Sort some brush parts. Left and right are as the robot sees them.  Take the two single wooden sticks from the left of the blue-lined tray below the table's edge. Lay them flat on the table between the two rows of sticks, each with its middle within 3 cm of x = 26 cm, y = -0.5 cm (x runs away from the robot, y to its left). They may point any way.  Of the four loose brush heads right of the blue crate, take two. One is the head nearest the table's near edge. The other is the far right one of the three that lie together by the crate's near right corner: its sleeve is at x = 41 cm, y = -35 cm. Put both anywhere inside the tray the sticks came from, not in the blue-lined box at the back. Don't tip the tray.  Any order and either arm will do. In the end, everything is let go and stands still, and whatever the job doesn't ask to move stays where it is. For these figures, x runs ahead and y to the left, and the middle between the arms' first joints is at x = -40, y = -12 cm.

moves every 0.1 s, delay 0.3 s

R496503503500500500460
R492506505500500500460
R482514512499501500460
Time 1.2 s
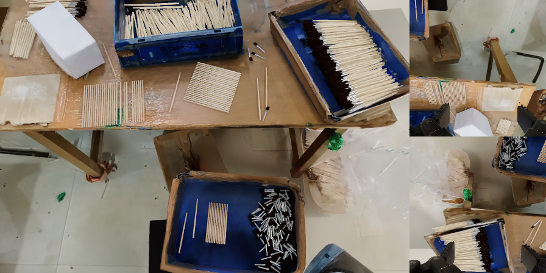C568 R613629312495589545400499491088 L396626291494587548401499489088

R475520517497502500461
R462530525493506501476
R455535529490509502486
R448540533487513502500
R448539534485515502500
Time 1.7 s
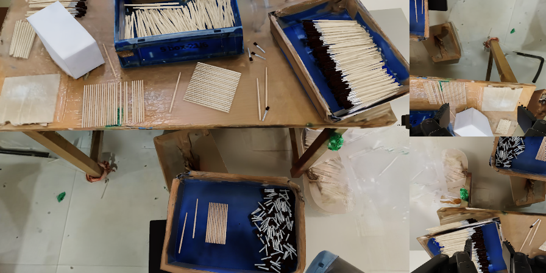C568 R604635318496590542400499494030 L396626291494587548401499489088

R447539534483517502500
R447539534482518503500
R447541534483517502500
R447541534484516502500
R449543532488512502500
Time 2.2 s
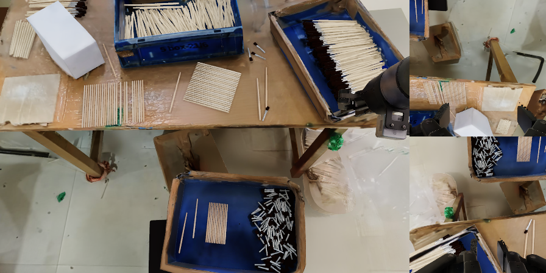C568 R580654333500598519402497519030 L396626291494587548401499489088

R451545532490510502500
R458547528495505501500
R463546526497502500500
R474543518
R480541514
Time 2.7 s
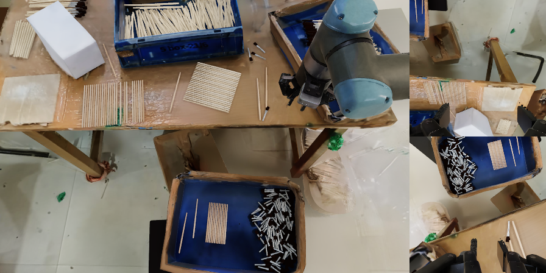C568 R559671346500600501407500537030 L396626291494587548401499489088

R489533508
R492529505
R496520503
R497514502
R499507501
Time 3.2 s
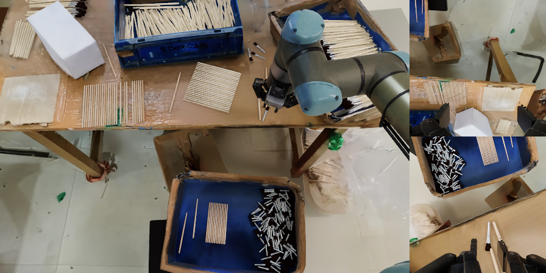C568 R549689353500600500407500538030 L396626291494587548401499489088

R499504500
R500502500
hold
hold
hold
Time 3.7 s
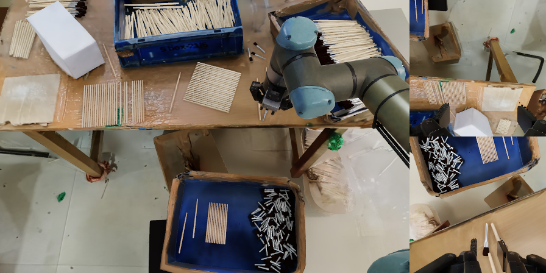C568 R548694353500600500407500538030 L396626291494587548401499489088

R500505499500501500481
R500508499500501500481
R500511499500501500483
R500512499
R500509499
R500506499
R500502500
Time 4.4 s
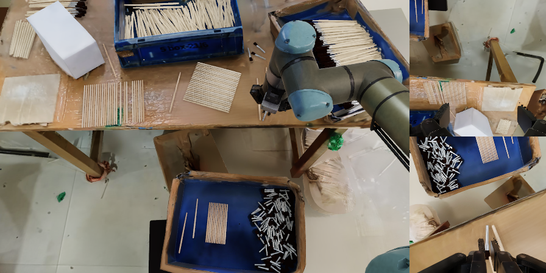C568 R548697353500600500408500538011 L396626291494587548401499489088

hold
hold
hold
R500502500
R500504500
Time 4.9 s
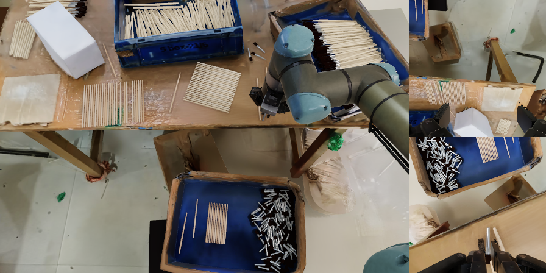C568 R548699353500600500408500538011 L396626291494587548401499489088

R500505500
R500505500
R500504500
R500504500
R500503500
R500503500
R500503500
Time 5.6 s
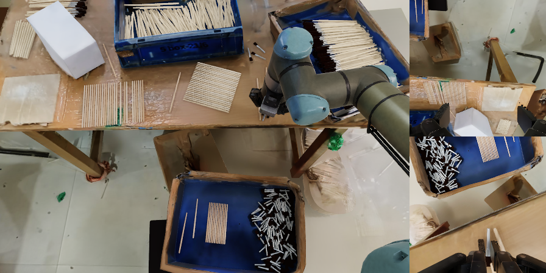C568 R548700353500600500408500538011 L396626291494587548401499489088

R501503499
R501503499
R500500500
R500500500
R500495498
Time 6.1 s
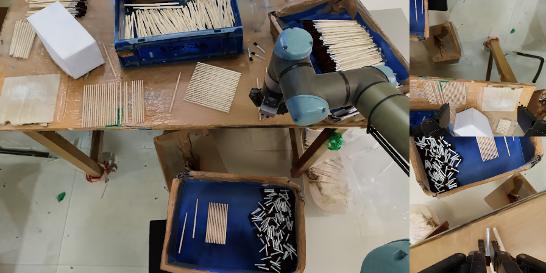C568 R548701353500600500408500538011 L396626291494587548401499489088

R500495498
R500496499
R500498501
R500498501
R500498501
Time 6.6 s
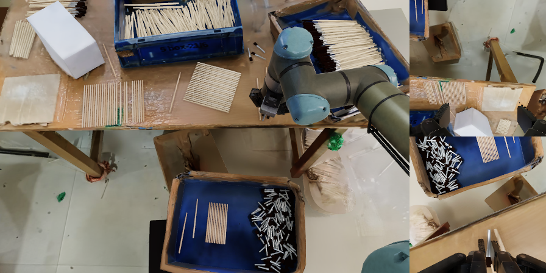C568 R548700353500600499408500538011 L396626291494587548401499489088

R500499501
R500501501
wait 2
R501502500
R501502500
R500502500
R500501499
hold
R500496500
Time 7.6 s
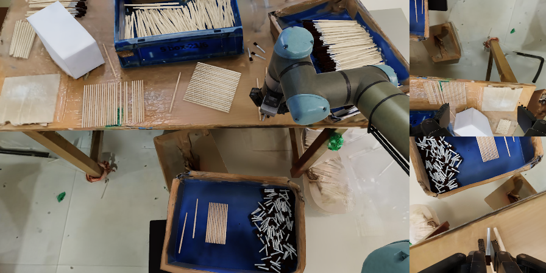C568 R548700353500600500408500538011 L396626291494587548401499489088

R500491500
R500488500
R500487501
R500491501
R500494501
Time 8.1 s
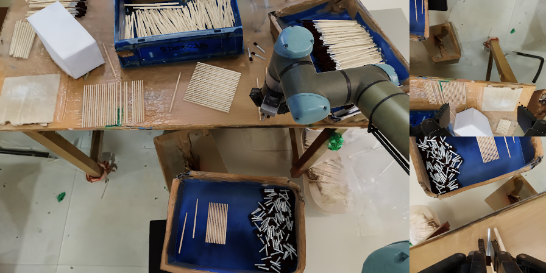C568 R548699353500600499408500538011 L396626291494587548401499489088

R500498500
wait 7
R500501502501494500500
R500502503501488500500
R500504503500486500500
R500505501500489500500
